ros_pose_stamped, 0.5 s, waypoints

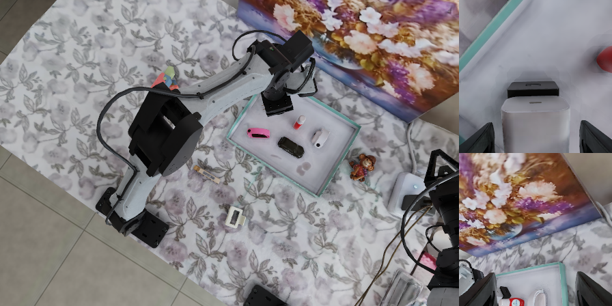R 443 -278 249, 83 37 -42, 1 -76 -65, 58. L 472 65 56, 18 -19 -97, -72 -69 0, 62. Camera 161 21 769, 16 11 -98, 53 -85 -1
right_pose: {position: {x: 0.4427, y: -0.2779, z: 0.2495}, orientation: {x: -0.827, y: 0.158, z: -0.443, w: 0.307}}
right_gripper: {position: 0.0579}
left_pose: {position: {x: 0.4719, y: 0.0654, z: 0.0564}, orientation: {x: 0.911, y: -0.391, z: 0.121, w: 0.051}}
left_gripper: {position: 0.0623}

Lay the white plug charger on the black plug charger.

right_pose: {position: {x: 0.4425, y: -0.2776, z: 0.2493}, orientation: {x: -0.827, y: 0.159, z: -0.443, w: 0.307}}
right_gripper: {position: 0.0577}
left_pose: {position: {x: 0.4664, y: 0.0705, z: 0.0957}, orientation: {x: 0.911, y: -0.391, z: 0.120, w: 0.051}}
left_gripper: {position: 0.0633}
